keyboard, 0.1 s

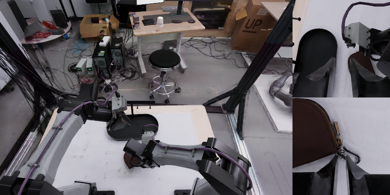R 2 781 247, -1 91 41, 100 -1 5, 12. L -82 561 340, 89 44 13, 13 3 -99, 24. Camera 809, -1 76 65, 100 1 0

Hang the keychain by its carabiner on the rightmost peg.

R> d1 f2 x1 L> x1
